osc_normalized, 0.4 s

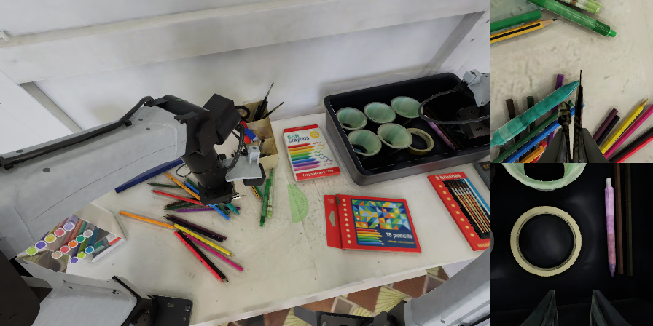R 459 -470 124, 43 -3 -90, 28 -94 17, 26. L 243 80 96, -8 -20 -98, -94 -31 14, 12. Camera 58 -1 567, 51 9 -86, 10 -99 -4

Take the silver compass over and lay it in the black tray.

[-0.196, 0.210, 0.062, 0.134, 0.044, -0.019, 0.47, 0.025, -0.121, 0.045, -0.099, 0.082, 0.176, 1.00]
